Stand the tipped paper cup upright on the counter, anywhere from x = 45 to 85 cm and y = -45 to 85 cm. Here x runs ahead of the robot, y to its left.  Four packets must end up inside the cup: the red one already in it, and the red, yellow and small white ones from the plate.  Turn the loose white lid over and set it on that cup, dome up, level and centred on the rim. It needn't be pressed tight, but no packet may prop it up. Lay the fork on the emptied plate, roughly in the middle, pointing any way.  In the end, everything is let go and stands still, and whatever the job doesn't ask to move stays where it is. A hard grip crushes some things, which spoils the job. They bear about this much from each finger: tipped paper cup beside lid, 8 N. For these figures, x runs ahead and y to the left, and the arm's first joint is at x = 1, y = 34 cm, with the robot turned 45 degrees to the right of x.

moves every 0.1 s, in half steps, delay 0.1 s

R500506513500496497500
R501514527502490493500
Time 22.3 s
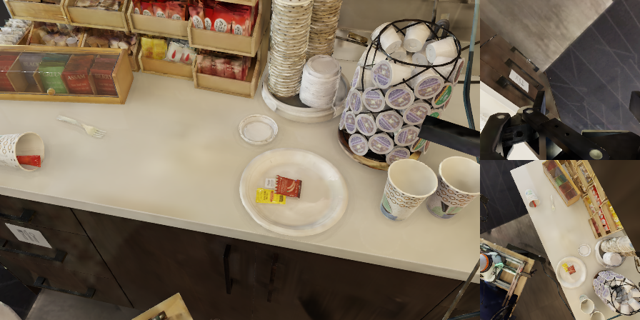C551 R357612324482598495419482445088e438520236

R504530560502478483500
R505544595503468475500
R506560635501456466500
R505574666498448461500
R502584686494442456500
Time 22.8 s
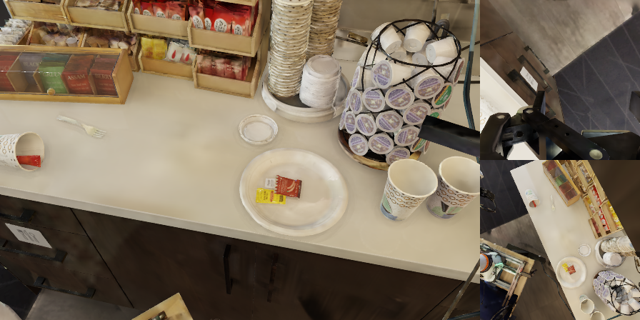C551 R359619336497600495429494430088e428518249

R501592694490440455500
R501594697486440453500
R501592694483440452500
R503586690479442453500
R504582684477444454500
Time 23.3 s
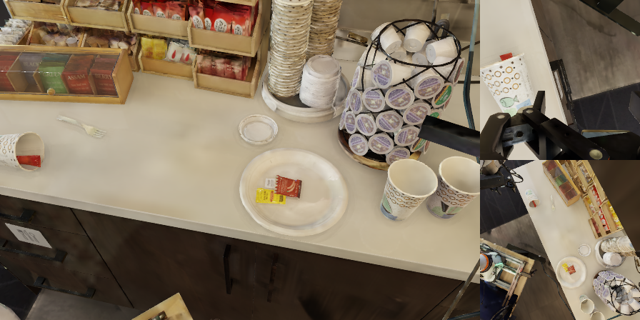C551 R360636367526596494460505408088e406521280

R502574663478452459500
R501568641480460465500
R499556600486474475500
R500546566492486486500
R501522540495492491500
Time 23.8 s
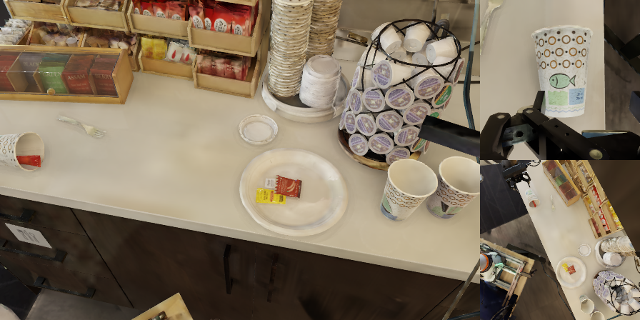C551 R360651388544589492482500402088e391536302

R504502525498496494500
R506488518
R507484515
R507486512
R509490511
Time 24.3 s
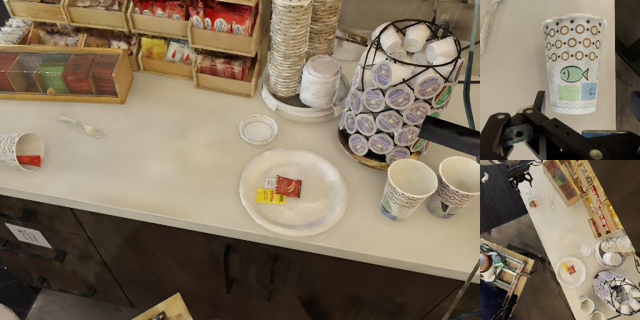C551 R360652390545589492483500401088e389539305

R507492509
R505498506
R504500505
hold
hold
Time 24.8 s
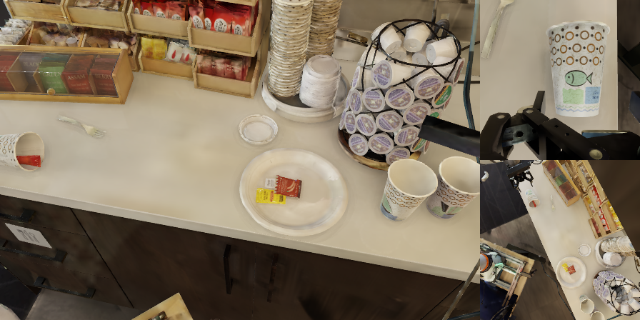C551 R361651391547588492484500401088e389539306

hold
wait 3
R509510498
R519522498
R536542495
R551560494
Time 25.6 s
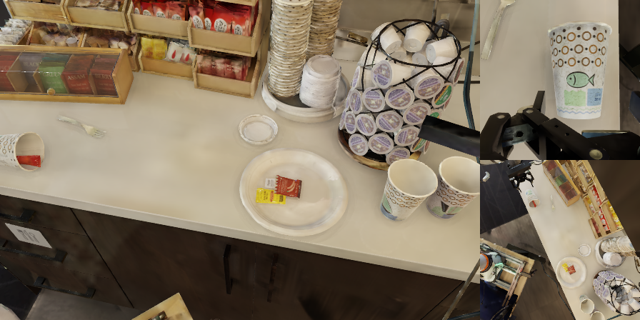C551 R363653391547588492484500401088e389540307

R549570492
R545570490
R536564487
R532560485
R530544487502500503493
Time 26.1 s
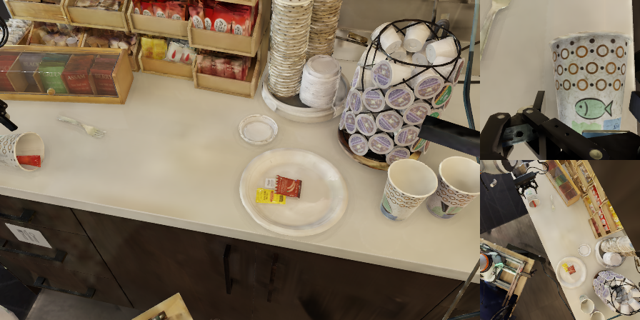C551 R371664391548587491484499401088e390542309

R530530487502500503493
R531516488504502505494
R531506488
R532500485
R532494483
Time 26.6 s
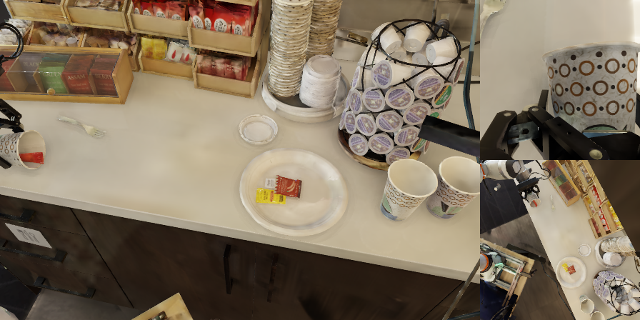C551 R376669391548587490483499402081e391542310

R524492482
R514490482
R508490484
R505490484
R505492484
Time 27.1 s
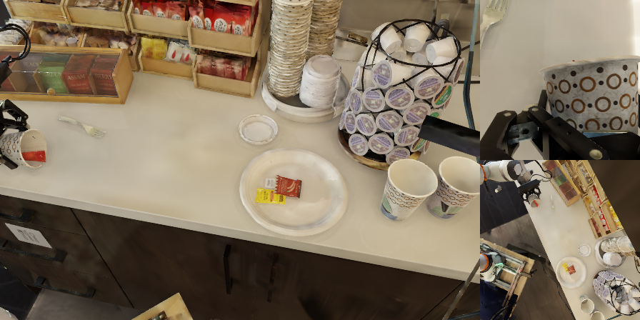C551 R379669391548587490482499402081e392541309

R503492485
R505492484
R508496484
R506500488
R505504494
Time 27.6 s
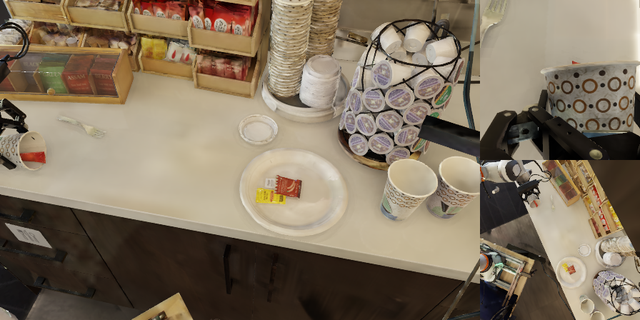C551 R379667389546588492483500401081e393539308

R502504499
R500504503
R498502504
R498502504
R498502504
R498502504
R498502504
R498502504
R498502504
R498502504
R502498503
R508494504
R511484501
R514474502
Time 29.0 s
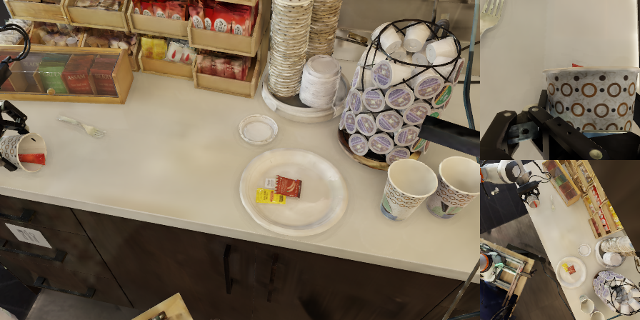C551 R380667388546588492483500401081e394538307

R512460499499500493500
R508448497497498487500
R501440494496498478500
R491438495494500472500
R476442496493500465500
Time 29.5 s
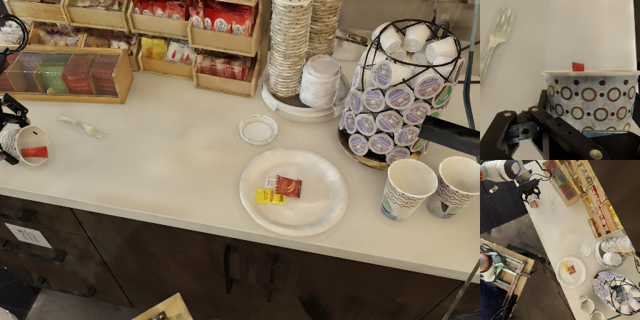C551 R382660389553585491483500401081e392538307

R466448501492500458500
R455458507493500455500
R450468514493500455500
R454462516493502462500
R462450517494502466500
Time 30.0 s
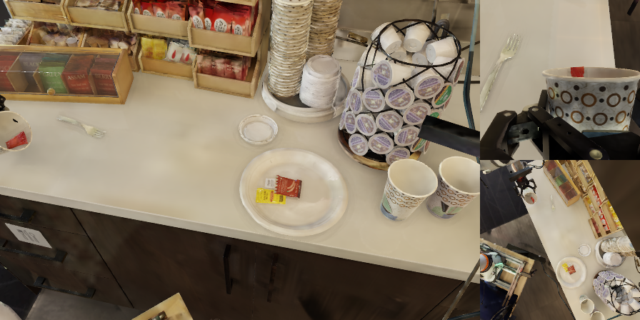C551 R376651388571569489484500401081e385544308

R471444515496502472500
R477442513496502478500
R483458508496502485500
R486476505495500491500
R492490503495498494500
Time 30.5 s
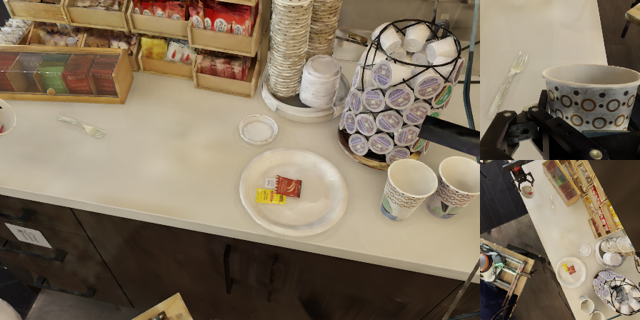C551 R373642390578561487482502402081e379550310

R496496501494498495500
R494496499494498495500
R494496499495498496500
R494496499
R494498499
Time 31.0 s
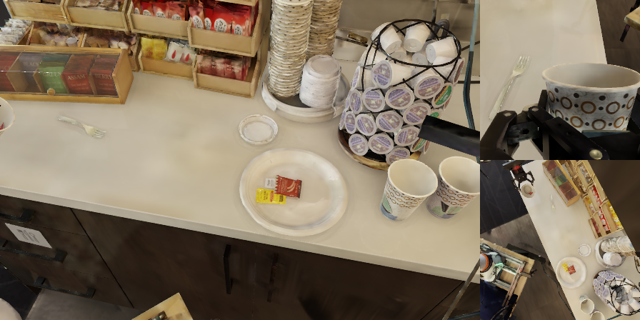C551 R372642390580559487483501401081e378552310

hold
hold
hold
hold
hold
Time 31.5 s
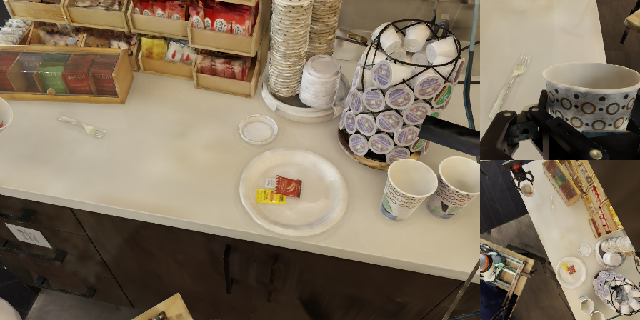C551 R372642390580558487484500401081e377552310

R499502496
R499502496
R499502496
R499502496
R499502496
R511502494
R522502493499502498500
R549502488498504497500
R572502482496506495500
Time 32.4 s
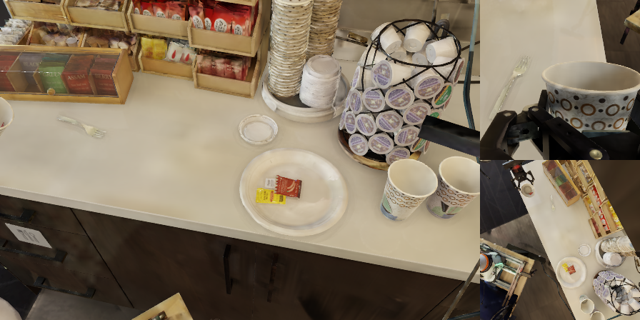C551 R373642390581558486483500401081e378552310

R606502476497508492500
R628498472497508492500
R642496468498506494500
R651494466499504493500
R654492464499504493500
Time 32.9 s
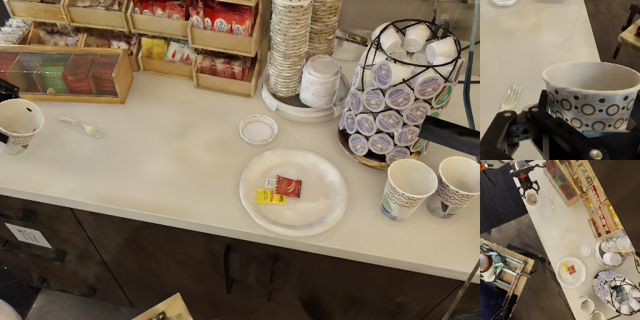C551 R394643387583552477475497403081e383548311

R653492462500502490500
R650494462500502490500
R647496461501502492500
R647498461501502492500
R649498463501502492500
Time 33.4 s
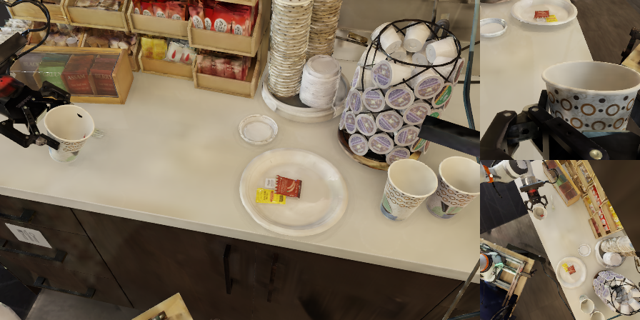C551 R421643382585544470469497405081e390543310

R647496464501502492500
R644498464503502490500
R644498464503502490500
R643498465503502490500
R641500466503502490500
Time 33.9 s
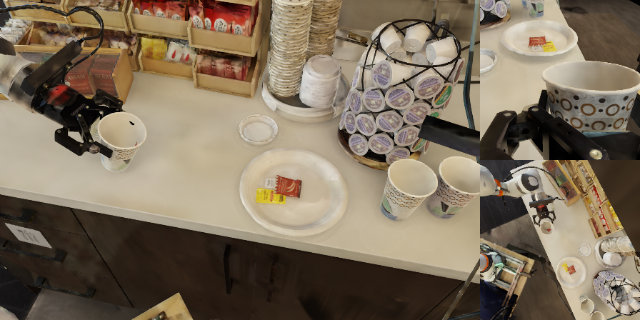C551 R449643377586536464463497407081e397540311

R641500466503502490500
R639500468503502490500
R638502469503502490500
R623508473504502492500
R611512477502500493500
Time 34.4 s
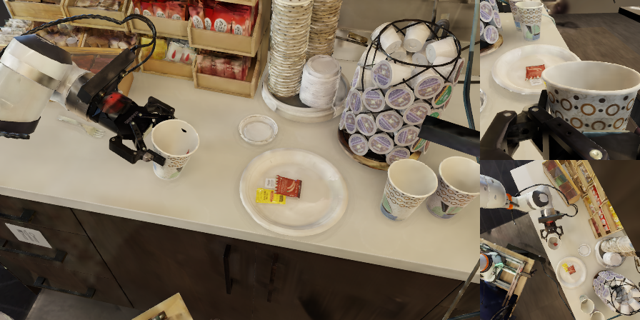C551 R475643371586530459458498409081e403540314

R577526485502498493500
R549538492504496495500
R523544500502494496500
R510544503503494498500
R505540506503494498500
